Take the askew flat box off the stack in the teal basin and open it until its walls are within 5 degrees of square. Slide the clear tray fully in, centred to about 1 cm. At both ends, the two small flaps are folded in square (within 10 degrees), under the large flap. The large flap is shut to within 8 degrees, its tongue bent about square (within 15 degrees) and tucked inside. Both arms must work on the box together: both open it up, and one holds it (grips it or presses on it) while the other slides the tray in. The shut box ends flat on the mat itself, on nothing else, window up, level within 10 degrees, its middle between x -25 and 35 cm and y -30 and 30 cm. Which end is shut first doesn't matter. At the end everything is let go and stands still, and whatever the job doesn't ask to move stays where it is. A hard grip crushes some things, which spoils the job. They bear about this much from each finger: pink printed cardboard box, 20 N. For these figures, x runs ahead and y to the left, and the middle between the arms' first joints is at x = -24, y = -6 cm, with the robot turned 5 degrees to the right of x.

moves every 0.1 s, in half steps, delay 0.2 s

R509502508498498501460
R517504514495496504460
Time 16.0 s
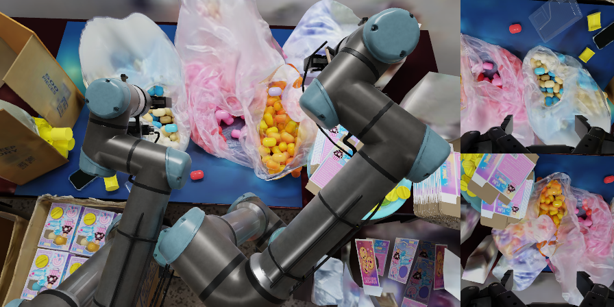C568 R561664367502588547400501503088 L442702366500588548400500499087

R526508522494492505460
R531508529494492508490
R533508530494490508469
R534508532494490508484
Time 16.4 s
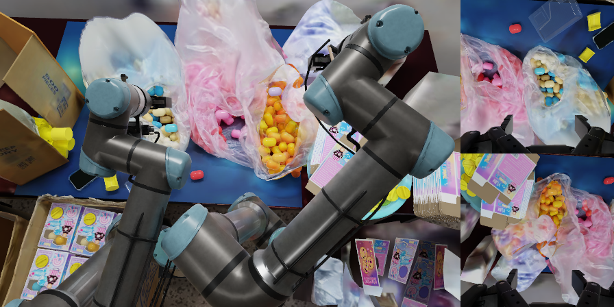C568 R563665369500589546400500501062 L442702366500588548400500499087

R537508532494490508500
R534508529495490507500
R534510526494490508500
R536512522494490508500
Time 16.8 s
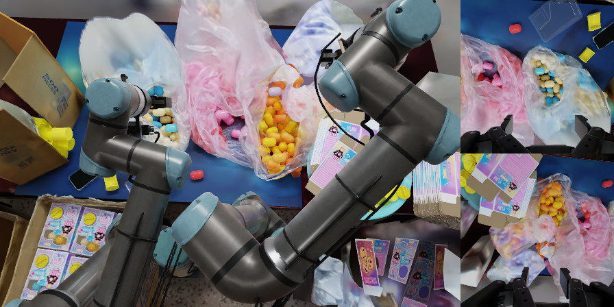C568 R567666373495590543400496496046 L442702366500588548400500499087

R538514521492490509500
R539516519492488509500
R541516518492488509500
R541518518492488509500
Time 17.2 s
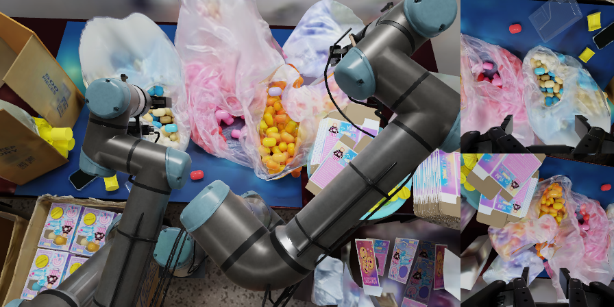C568 R571668375490591540401493492046 L442702366500588548400500499087

R540516517492488509500
R540518511492488509500
R541520505492488509500
R540524501492488509500
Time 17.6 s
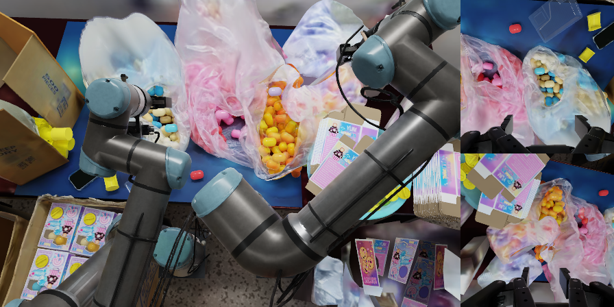C568 R576670377485592536401488488046 L442702366500588548400500499087

R540524498492488509500
R540526495492488509500
R540526495489488509500
R542526494489488509500
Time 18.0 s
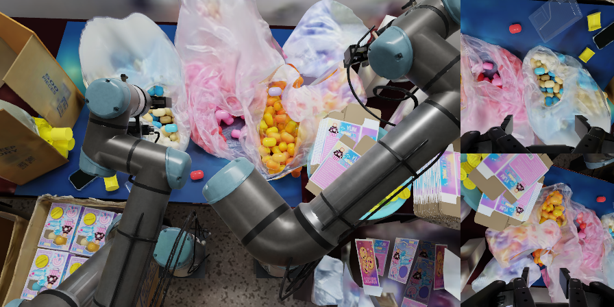C568 R580673377480592532403484483046 L442702366500588548400500499087

R535520495492490506500
R533522493492490506500
R533522493494490508500
R536524491492490509500
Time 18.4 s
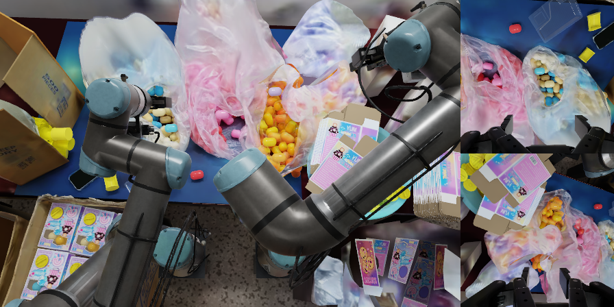C568 R585676377475593527404480479046 L442702366500588548400500499087

R539526491492488509500
R541526490492488509500
R541526490492488509500
R541526490492488509500
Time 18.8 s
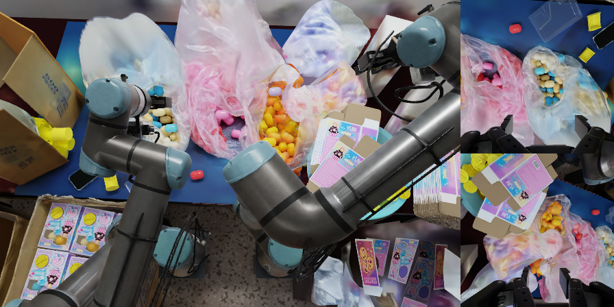C568 R589679376470593523406476476046 L442702366500588548400500499087

R535522492491490508500
R535522492491490508500 L495506497499498498460
R535524492491490508500 L491512492497498500460
R538524492492488509500 L485518489497496500460
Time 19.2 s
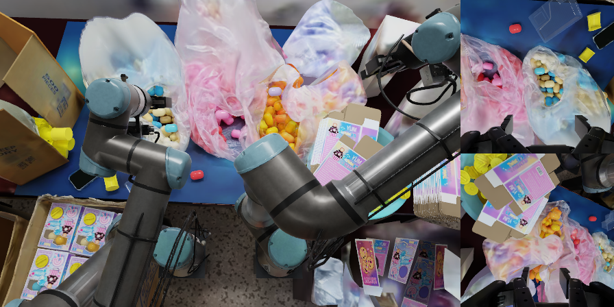C568 R593682375466592518408472472046 L442702366500588548400500499087

R539526491492488509500 L483520486496494498490
R541526490492488509500 L482522484496494498460
R541526490492488509500 L482524484496494498473
R541528490492488509500 L482524484496494498487
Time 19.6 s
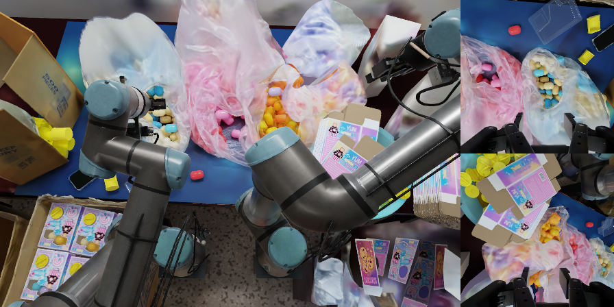C568 R598685374462591514411467469046 L441704365499588547400500498048

R535524492492490509500 L483522486496494498486
R535524492491490508500 L483520486496494498494
R535524492491490508500 L483520486496494498500
R538524492491488508500 L483522486494494499500
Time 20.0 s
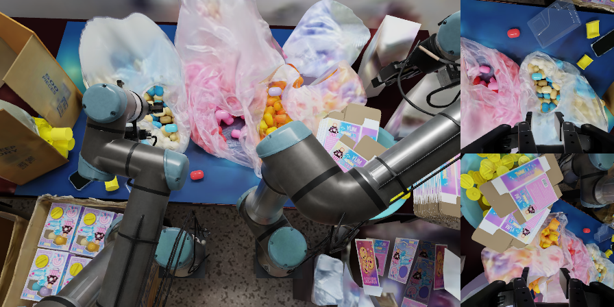C568 R602688373458590509414463466046 L439707363499589546400501495035

R539526491492488509500 L482524484494494499500
R541526490492488509500 L482524484494494499500
R541526490492488509500 L480524482496494498500
R542526488492488509500 L480524482496494498500
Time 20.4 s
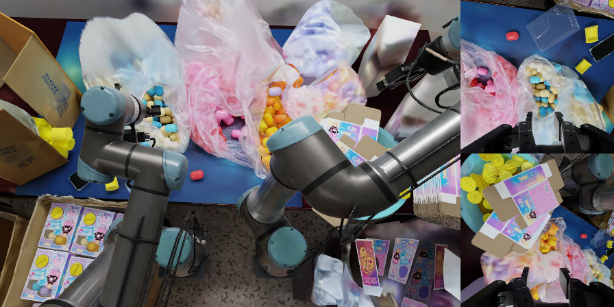C568 R606691372455589503417459463046 L437709362498590544400501493034

R536522491492490509500 L483520486496496498500
R536524491492490509500 L483520486496496498500
R536524491491488508500 L483520486496496498500
R538526492491488508500 L481522487496494498500
